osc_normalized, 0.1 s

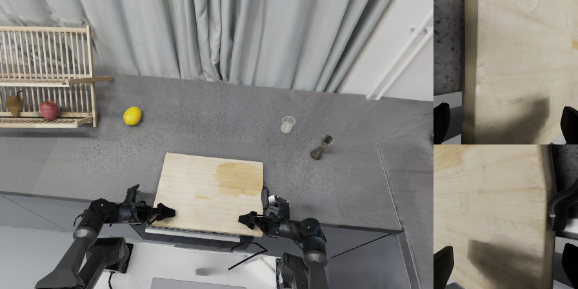R 126 -155 7, 25 66 -71, 0 -73 -68, 98. L 124 148 6, 24 -70 -67, -2 -70 72, 95. Camera -126 -37 883, 53 3 -85, 9 -100 2

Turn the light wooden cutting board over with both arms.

[-0.002, 0.003, -0.002, -0.001, 0.001, 0.005, -0.96, 0.000, 0.000, 0.000, 0.000, 0.000, 0.000, -0.85]
